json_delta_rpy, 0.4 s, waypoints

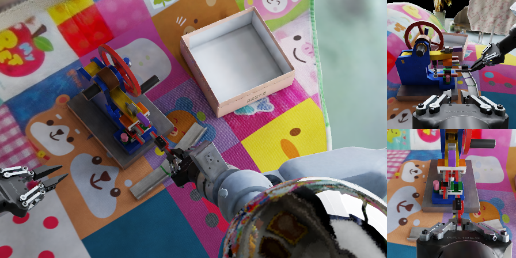R 403 -15 69, 67 21 -71, 31 -95 1, 10. L 415 197 170, 24 -82 -53, -96 -28 0, 19. Camera 33 93 1113, 35 -15 -92, -40 -92 0

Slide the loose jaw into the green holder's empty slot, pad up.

{"right": {"position": {"x": 8.7, "y": 4.9, "z": -4.0}, "rotation": {"roll": 0.4, "pitch": -0.7, "yaw": -0.1}, "grip": 0.00}, "left": {"position": {"x": -0.4, "y": -0.7, "z": -0.2}, "rotation": {"roll": 0.0, "pitch": -0.1, "yaw": 0.1}, "grip": 0.19}}
